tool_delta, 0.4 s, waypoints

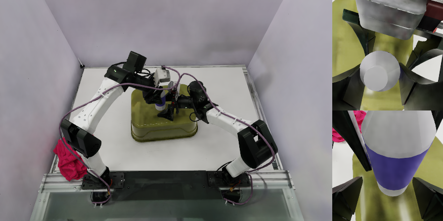R -31 741 463, -97 18 13, 15 6 99, 85. L -37 674 475, 76 64 11, 16 -2 -99, 50. Camera 949, -1 86 51, 100 1 0

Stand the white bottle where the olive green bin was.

R517509507497503495499 L500500500500500500458
